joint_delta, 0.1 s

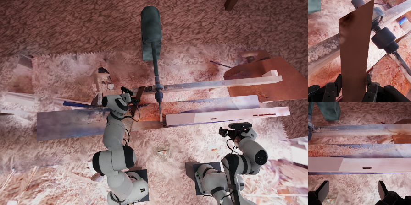R joints -7 -64 -5 -160 0 123 -10, 342 -359 396, 47 0 -88, -1 -100 0, 90. L joints 13 30 -12 -113 -51 139 77, 633 208 83, 15 -60 -79, -59 -69 41, 46. Camera 320 181 1585, 18 -7 -98, -9 -99 6

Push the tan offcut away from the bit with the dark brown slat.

L463478539478574525432460
